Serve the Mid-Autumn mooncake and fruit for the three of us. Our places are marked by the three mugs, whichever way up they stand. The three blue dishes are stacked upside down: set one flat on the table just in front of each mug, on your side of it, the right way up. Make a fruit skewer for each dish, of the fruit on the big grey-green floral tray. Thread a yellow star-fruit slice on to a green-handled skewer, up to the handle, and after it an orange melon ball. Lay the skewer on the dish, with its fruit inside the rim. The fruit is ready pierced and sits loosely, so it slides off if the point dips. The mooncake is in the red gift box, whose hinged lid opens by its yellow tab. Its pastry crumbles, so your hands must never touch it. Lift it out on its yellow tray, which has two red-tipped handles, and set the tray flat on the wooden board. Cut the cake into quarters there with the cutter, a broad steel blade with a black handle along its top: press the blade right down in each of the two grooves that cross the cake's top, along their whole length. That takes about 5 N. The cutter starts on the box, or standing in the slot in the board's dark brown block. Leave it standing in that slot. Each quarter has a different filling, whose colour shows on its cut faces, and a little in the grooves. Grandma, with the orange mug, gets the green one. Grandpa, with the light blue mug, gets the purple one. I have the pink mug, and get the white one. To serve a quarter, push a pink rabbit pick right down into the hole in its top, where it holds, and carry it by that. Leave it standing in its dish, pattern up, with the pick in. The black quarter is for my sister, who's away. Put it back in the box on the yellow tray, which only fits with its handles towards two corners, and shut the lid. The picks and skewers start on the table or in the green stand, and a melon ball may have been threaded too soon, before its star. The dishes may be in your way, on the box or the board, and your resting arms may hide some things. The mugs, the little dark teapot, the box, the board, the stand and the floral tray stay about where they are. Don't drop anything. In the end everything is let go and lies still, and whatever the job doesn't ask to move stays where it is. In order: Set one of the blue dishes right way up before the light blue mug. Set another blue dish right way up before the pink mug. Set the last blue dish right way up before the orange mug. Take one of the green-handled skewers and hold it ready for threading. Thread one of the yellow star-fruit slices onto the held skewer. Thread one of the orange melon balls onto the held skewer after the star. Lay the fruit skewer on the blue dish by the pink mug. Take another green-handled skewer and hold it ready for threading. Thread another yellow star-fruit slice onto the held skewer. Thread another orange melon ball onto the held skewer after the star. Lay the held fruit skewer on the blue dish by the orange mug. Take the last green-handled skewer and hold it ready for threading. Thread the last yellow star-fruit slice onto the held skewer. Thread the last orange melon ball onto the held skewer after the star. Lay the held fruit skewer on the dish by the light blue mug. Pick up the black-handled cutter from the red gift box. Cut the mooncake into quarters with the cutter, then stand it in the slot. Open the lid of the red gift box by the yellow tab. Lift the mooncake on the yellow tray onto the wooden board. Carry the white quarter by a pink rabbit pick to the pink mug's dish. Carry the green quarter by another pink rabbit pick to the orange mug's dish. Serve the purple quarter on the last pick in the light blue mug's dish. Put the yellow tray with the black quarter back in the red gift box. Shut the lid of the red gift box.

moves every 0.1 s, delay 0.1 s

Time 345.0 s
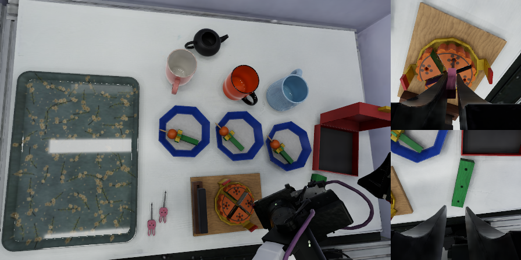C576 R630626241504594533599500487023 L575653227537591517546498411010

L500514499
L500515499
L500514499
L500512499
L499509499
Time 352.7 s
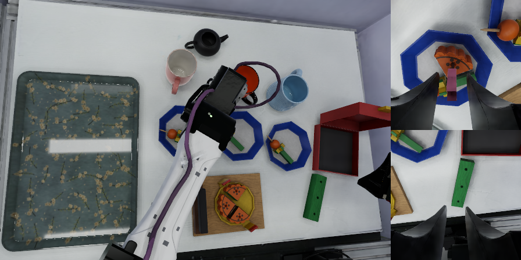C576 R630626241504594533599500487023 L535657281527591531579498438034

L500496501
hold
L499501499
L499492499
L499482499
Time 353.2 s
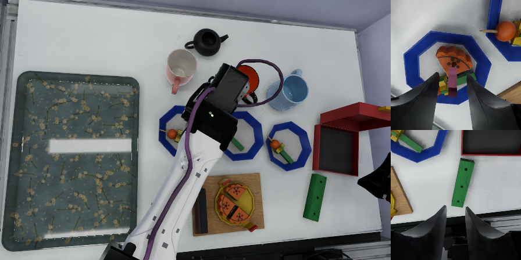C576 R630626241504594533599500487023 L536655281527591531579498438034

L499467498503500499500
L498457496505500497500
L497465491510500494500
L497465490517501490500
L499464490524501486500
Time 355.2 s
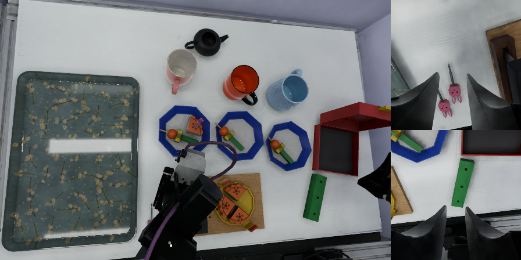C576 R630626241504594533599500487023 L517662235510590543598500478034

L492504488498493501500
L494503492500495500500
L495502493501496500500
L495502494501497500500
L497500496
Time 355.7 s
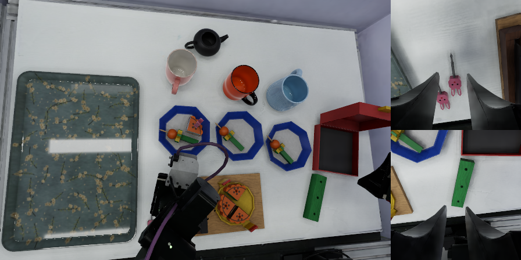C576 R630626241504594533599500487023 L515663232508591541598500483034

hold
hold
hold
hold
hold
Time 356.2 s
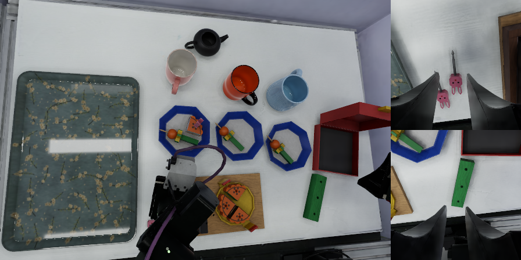C576 R630626241504594533599500487023 L515663232507591542599500484034

hold
L500508499500497500492
L499516498500494500492
L499522498500494500494
L501522501501494499500
L504519505502496499500
L505518507502497499500
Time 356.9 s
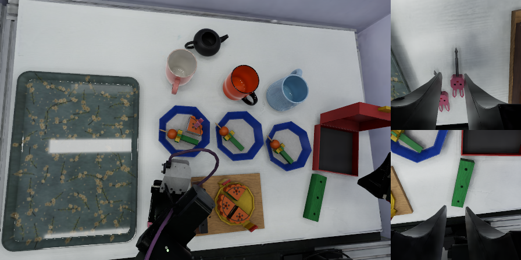C576 R630626241504594533599500487023 L513669229504591541599501490027

L505516507
L505515506
L504511506
L504507505
L504504505
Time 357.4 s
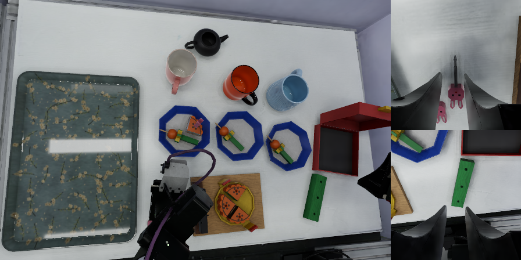C576 R630626241504594533599500487023 L514673230503591542600500491027

L503504504
L502504503
L502504503
L501504502
L501502502
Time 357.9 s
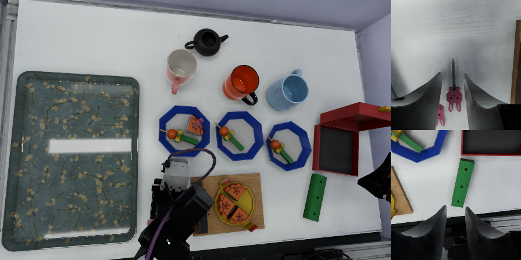C576 R630626241504594533599500487023 L514674231504590542600500491027

hold
hold
hold
hold
R491500497502496497515 L500500500500500500473
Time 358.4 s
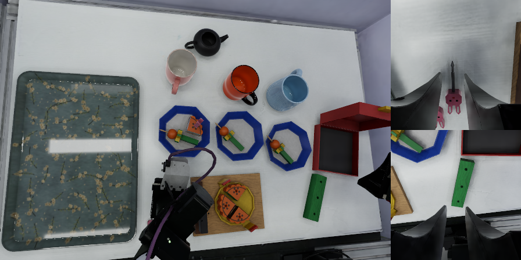C576 R630626241504594533599500487023 L514674231504590543600500491027

R482501494504491493515 L500500500500500500473
R468502489507484488511 L500500500500500500484
R459502485511479485500
R458500486513479483500
R462500488514481483500
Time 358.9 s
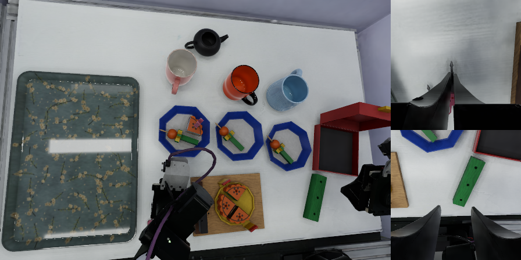C576 R616627235505592540599490512038 L514674231504590543600500491003

R464500491515483482500
R465502492515484482500
R463501491516484482500 L500490500
R461500492517483482500 L500481500
R457500491518481481500 L503464500496498498498
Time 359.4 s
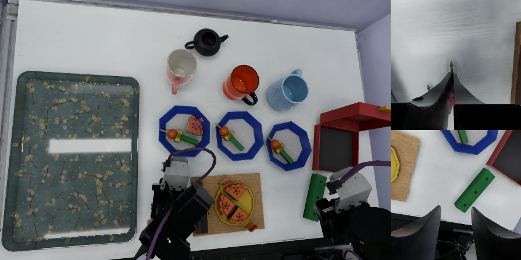C576 R597627228505583555585468541038 L514674231503591542600501491003

R452503490519479479500 L507447500493497496498
R445504488521476477500 L514438499485492490498
R440502486522473476500 L517440493476488487498
R436499486524470476500 L515449485468486486498
R432494487525468477500 L514458478463487487498
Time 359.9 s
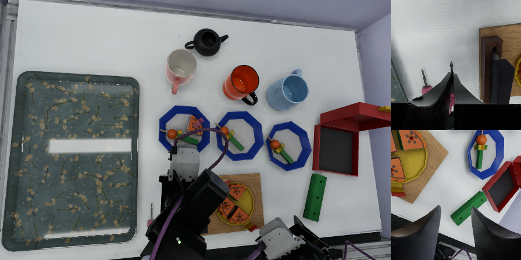C576 R574632218501572570550439561038 L522652237511593535599488501003

R429490487525466478500 L510468472465490489498
R427489486525464478500 L508471471470491490498
R425490484525463477500 L504479474478495493498
R424490482524462477500 L502487478485497496498
R428492490522466479500 L500492483490499497498
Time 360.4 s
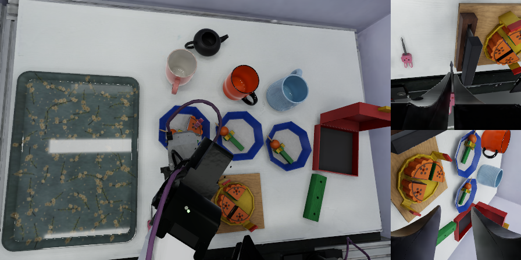C576 R547634209482557580499418557038 L525644233518598510597480515003

R434494499520470482500 L500494488493499498498
R451497513516481489500 L501493491494499498498
R465499521512489495500 L501494492495499498498
R481499520509496498500 L501494494496500498498
R492500515507499498500 L500496496
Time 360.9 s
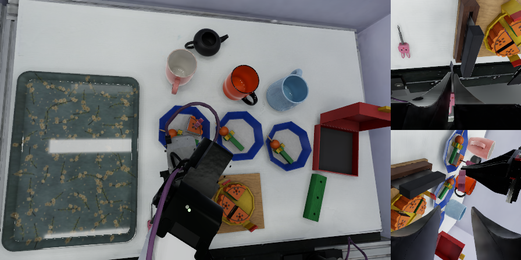C576 R529634210467549581474413543038 L525643230519598505597480517003

R497501506505500499500 L500498499
R499502502505500499500
R501503502504501499500
R502503502504501499500
R502501501503501499500
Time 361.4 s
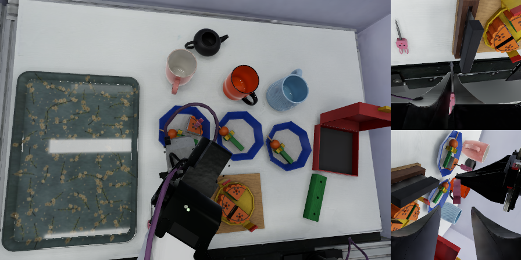C576 R528635211467548581473412540038 L525643230520598503596480518003

R501500501503501499500
hold
hold
hold
hold
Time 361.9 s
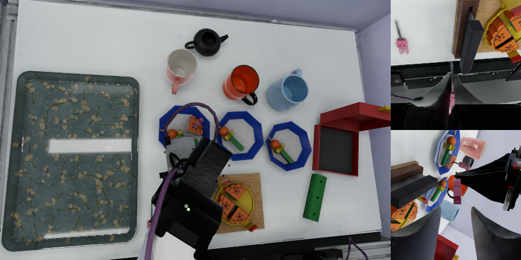C576 R528635212468546583473412538038 L525643230520598503596480518003

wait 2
R498502504
R496504509
R494507513499500501500
R493510516
R493512516
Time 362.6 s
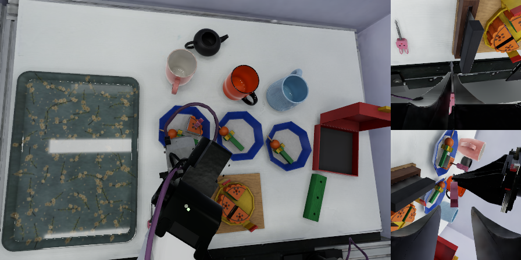C576 R527635215468544584474411537038 L525643230520598503596480518003

R492512514
R492512512497498500500
R492512511496498500500
R493511508496498500500
R494509504496497500500
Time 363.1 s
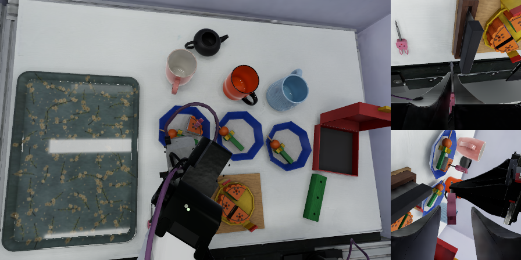C576 R526637220470544585474411537038 L525643230520598503596480518003

R495507501496497500500
R496506500497497500500
R497506500497498500500
R497506500497498500500
R498505500497498500500
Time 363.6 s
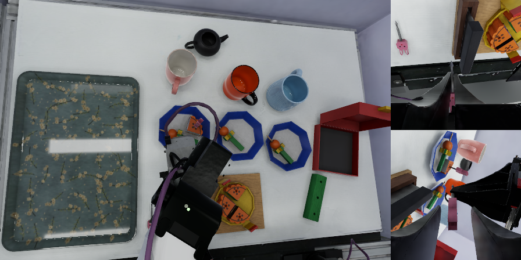C576 R525638220468545584474411537038 L525643230520598504596480517004

R499504500
R499503500
hold
hold
hold
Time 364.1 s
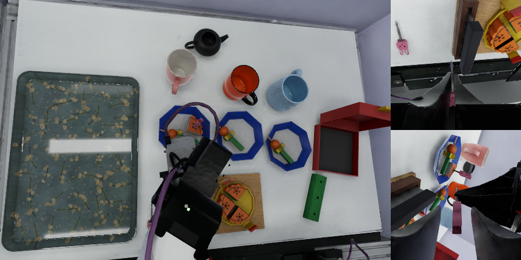C576 R524639220467547582473412539038 L525643230520598504596480517004

hold
R500498500500501501461
R500499500500501501461
R500499500500501501476
R501499500500501501491
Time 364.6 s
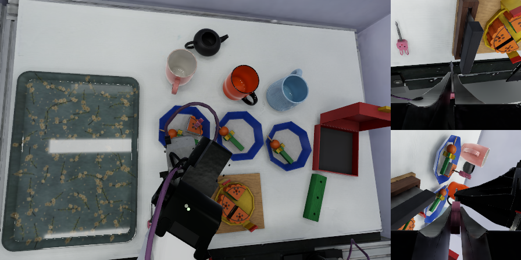C576 R524639220467546582473412539010 L525643230520598504596480517004

R501499500500501501491
R501499500500501501491
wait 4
L500499499500500500524
L500499499500500500524
L499499500500499500520
L499499500
hold
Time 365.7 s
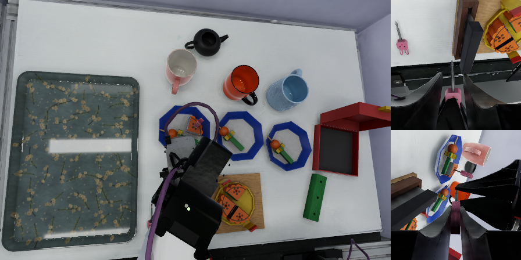C576 R525640220468547582475412540010 L525643230520598503596480517026

hold
R499498500
hold
R499498500
R499498500 L496490499
L492481499501500500500
L471478504505500503500
L451481506508500506500
R506494493500501501491 L442493503510501509500
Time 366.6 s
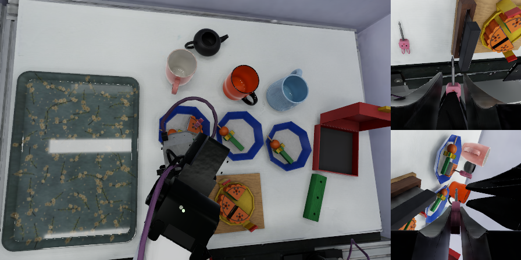C576 R524639220468546582474412539010 L520638233520598508596479520026

R513490486500503502491 L444503499512503511500
R533490499500514509491 L458512493509505511500
R549488514500524518491 L470515497508505509500
R564489530495533525491 L483511502506505506500
R574493539490538529491 L490508504505503504500
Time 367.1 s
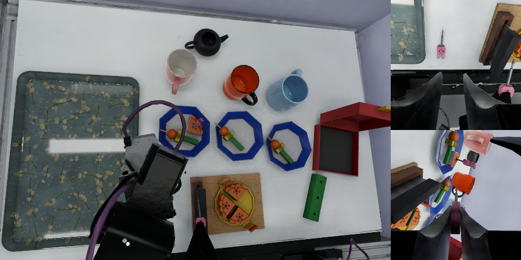C576 R533638222477545586487411543010 L504638232510598518597487518026

R567500534478536527491 L495505503503503502500
R556507521468529524491 L498504501502503502500
R539514505458520522491 L498511497503502502500
R528515495452514523491 L498517494505502503500
R523516488448511523491 L498527490508502505500
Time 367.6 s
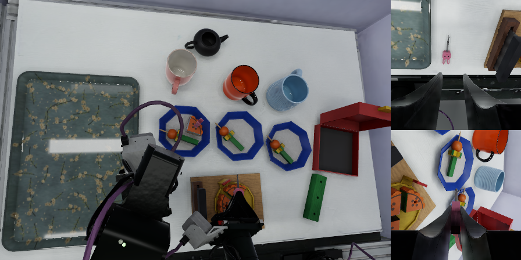C576 R554637237495567574530430565010 L503641232508598521598489517026

R521516484446509522491 L501532490511501506500
R517516481447507522491 L504543488515501508500
R513515478449506522491 L506551488518499509500
R506524475459502518491 L506547492518497508500
R499531474468500513491 L506537499518495505500
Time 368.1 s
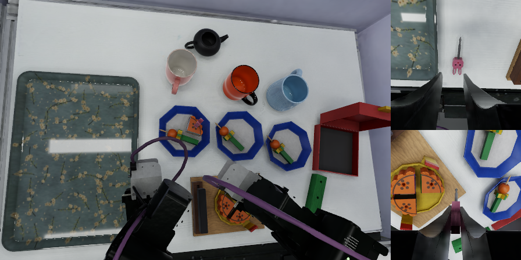C576 R564641240485594532553480582010 L502659222498595530600500509026

R492528475478497508491 L506519509515494502500
R491523478484496506491 L504508512511494500500
R492514484490497505491 L504501511507495499500
R494509487492497504491 L502501507505496499500
R494507489494498504491 L501502503503497500500
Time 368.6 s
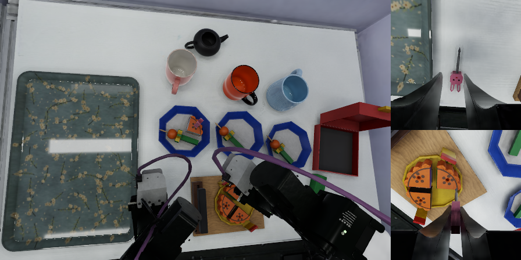C576 R564646236482597519553494584010 L504663223495591541599500512026

R495507490494498504491 L500502502
R496506492495498503491 L500502500
R497503494497499502491 L499502499
R497501498 L500502499
hold
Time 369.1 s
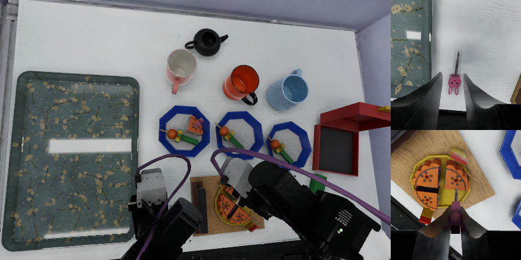C576 R563648234479597514552500586010 L504663224494590542599500515026

hold
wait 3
R500503501
R499505503502500501491
R499508503
R499509502
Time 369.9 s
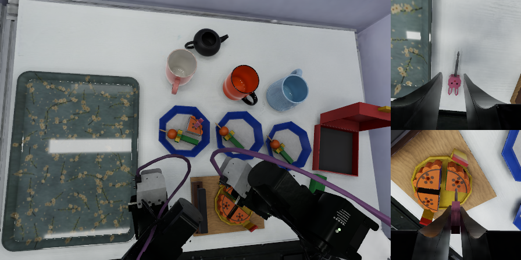C576 R563650234478597513552500586010 L504663224494590543599500515026

R498503503
R498499504
R498498503
R498498503
R498498503
R498498503
R498498503
R498498503
R498498503
R498498503
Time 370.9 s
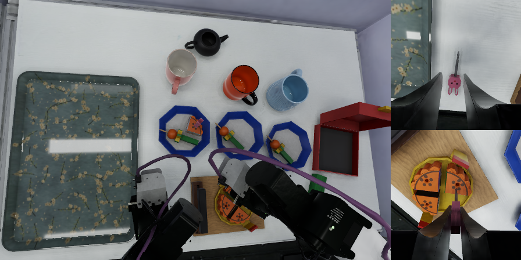C576 R563651234478597513552500586010 L504663224494590543599500515026

R499498503
R500498501
R503498498
R503498497
R503498497
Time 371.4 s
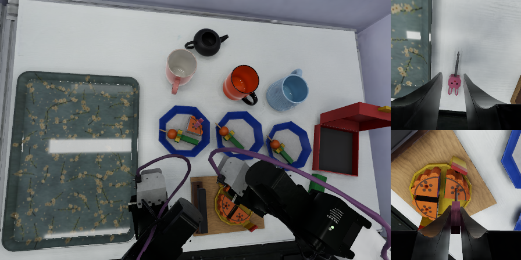C576 R561651235476596515552499586010 L504663224493590542599500515026

R503498497
R503498497
R503498498
R502498499
R501498500
R500497500
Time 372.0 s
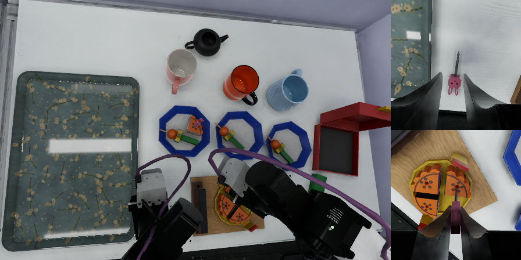C576 R562652234477596514552500586010 L504663224493590542599500515026

R499498501
R499498501
R499499501
R498499501
R499497502
R499494503
R499497503
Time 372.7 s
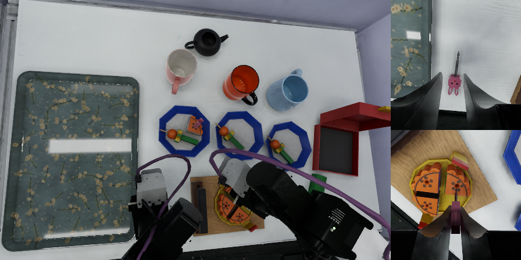C576 R562651234477596514552500586010 L504663224493590542599500515026

R499501502
R501504501
R501504501
R501504501
R501504501
R501504501
R501504501
R501504501
R501504501
R500504501
R500504500
R500504500
R500504500
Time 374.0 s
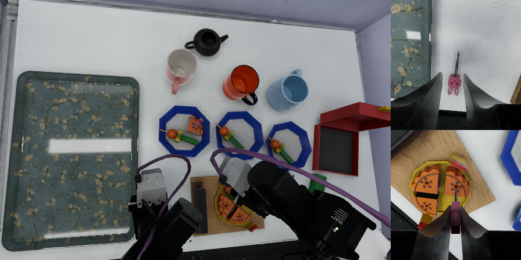C576 R562650235476596515552499586010 L504663224493590542599500515026

R500503500
R500502500
R500502500
hold
hold
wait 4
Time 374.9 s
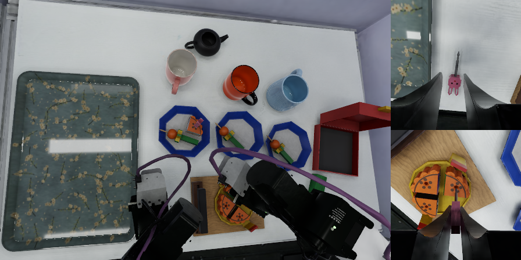C576 R562651235477596515552499586010 L504663224493590542599500515026

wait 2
R501502499
R501504499
R501508499
R500510500
R499511501
R499512501
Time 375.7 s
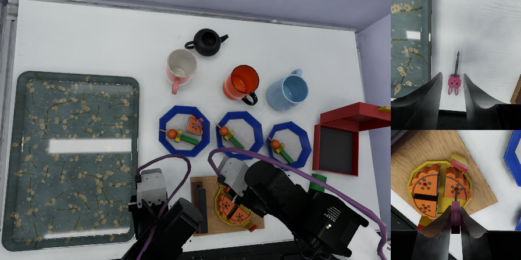C576 R562654234477596514552500586010 L504663224494590542599500515026

R499512501
R499513501
R498509501
R498506501
R498504501
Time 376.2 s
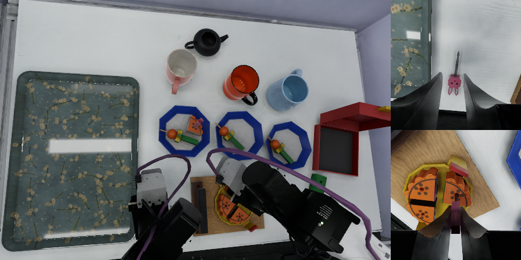C576 R563657234477596515552499586010 L504663224494590542599500515026

R498504501
R498504501
R498504501
R498504501
R498504501
R498500501 L502500498500506500500
R498497501 L505500497500512500500
R498492501 L506506497500513500500
R498487501 L506511498501512499500
R499483501 L506514502502508498500
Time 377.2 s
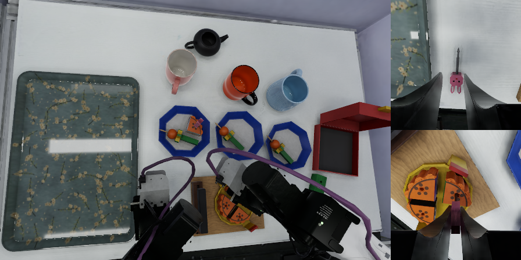C576 R563657234478596515552499586010 L504666222495592540600502506026

R499479501 L506515505503505497500
R500478500 L508514507504503497500
R500477499 L507514508504502497500
R500475499 L507514508503502497500
R501472499 L507514508503501497500
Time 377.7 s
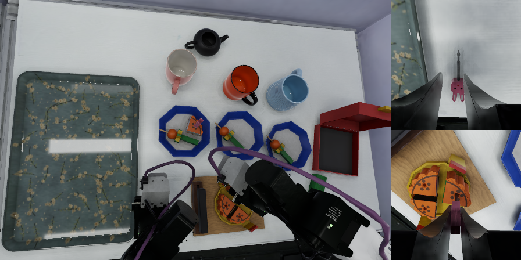C576 R562651235477596515552499586010 L504672221497592540600502502026

R498464509500507501491 L507509508504501497500
R496457518500515501491 L506504508504501497500
R493454531500524502491 L506499508504500497500
R493456536499530501491 L506498508504500497500
R500466539497529500491 L505498506503500498500
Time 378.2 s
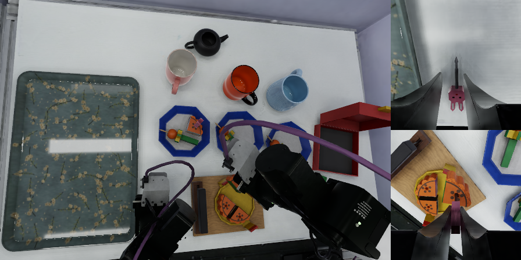C576 R557636245475594521564500576010 L505675222498591540600502502026

R505473540497527499491 L504498506503500498500
R520494546496514496491 L503499504
R531509552496502494491 L502499503
R540527554496488493491
R542535554496477493491
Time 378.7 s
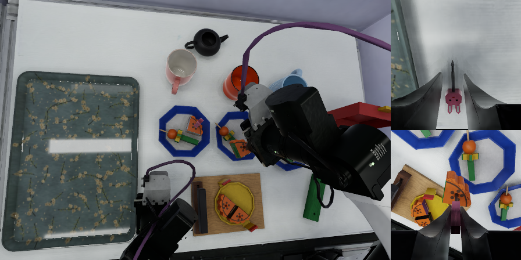C576 R562634268482595524578499563010 L506675223500591542600500502026

R528530539497484496491
R513520528499494501491
R500513512501501503491
R491510506503503505491
R490511502502502505491
